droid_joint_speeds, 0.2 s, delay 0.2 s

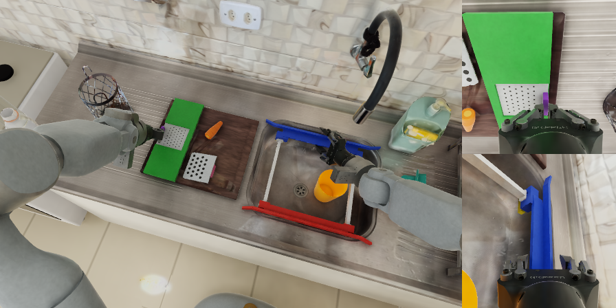R joints 34 71 -118 78 51 4 16, 709 -54 120, 69 49 -53, 60 0 80, 56. L joints 110 56 -16 -96 35 -5 -5, 567 446 158, 50 0 -86, 1 100 0, 9. Camera 173 102 1025, 40 11 -91, 27 -96 0

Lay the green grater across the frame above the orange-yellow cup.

[0.06, -0.05, -0.02, 0.09, -0.01, -0.01, 0.02, 0.45, -0.26, 0.17, -0.03, -0.58, -0.02, 0.49, 0.43, 1.00]
